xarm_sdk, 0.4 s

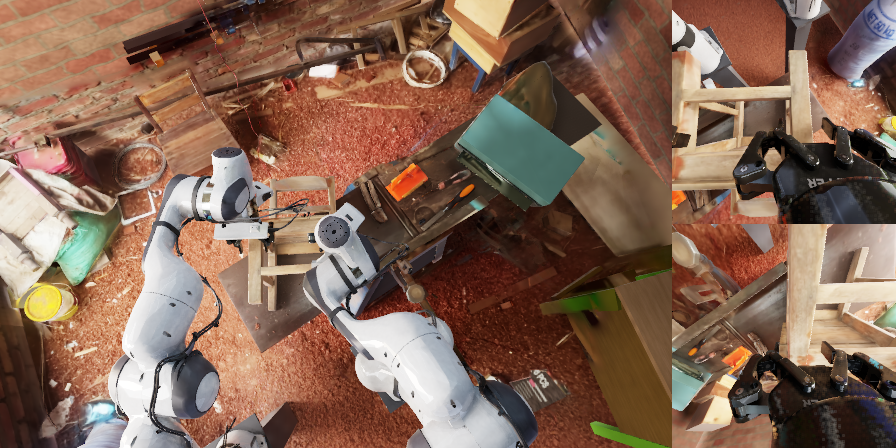R 366 -306 289, 20 -11 -97, 50 87 0, 75. L 464 -90 287, -41 23 -88, 50 87 0, 71. Camera 106 -148 1389, 25 -16 -95, -54 -84 0
right.set_servo_cartesian([365.9, -306.5, 289.3, 179.9, 13.2, 150.0])
right.set_gripper_position(725)
left.set_servo_cartesian([464.1, -90.4, 287.1, -180.0, -28.2, 150.1])
left.set_gripper_position(684)

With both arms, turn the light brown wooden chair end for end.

right.set_servo_cartesian([369.9, -308.7, 256.4, 180.1, 13.6, 150.2])
right.set_gripper_position(223)
left.set_servo_cartesian([475.8, -97.4, 255.1, -179.8, -28.3, 150.3])
left.set_gripper_position(222)
